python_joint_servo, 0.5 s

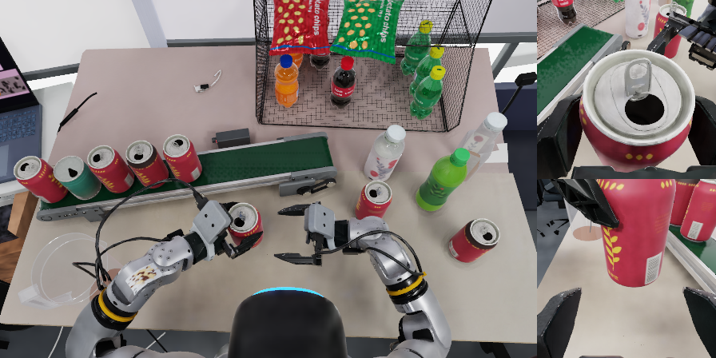R joints -34 -42 16 -13 36 32 57, 270 11 141, 6 97 -24, 100 -5 4, 81. L joints -24 63 3 -41 -78 51 -6, 278 75 187, 60 -71 -38, -77 -63 -4, 66. Camera 10 -6 853, 47 6 -88, 4 -100 -4
right.servo_j([-0.601, -0.733, 0.286, -0.229, 0.628, 0.562, 0.998])
right.gripper.move(0.081)
left.servo_j([-0.420, 1.105, 0.060, -0.710, -1.361, 0.885, -0.111])
left.gripper.move(0.066)

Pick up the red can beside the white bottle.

right.servo_j([-0.074, -0.875, -0.109, -0.003, 0.664, 0.192, 1.165])
right.gripper.move(0.082)
left.servo_j([-0.055, 1.048, 0.564, -0.739, -1.533, 0.833, 0.228])
left.gripper.move(0.050)
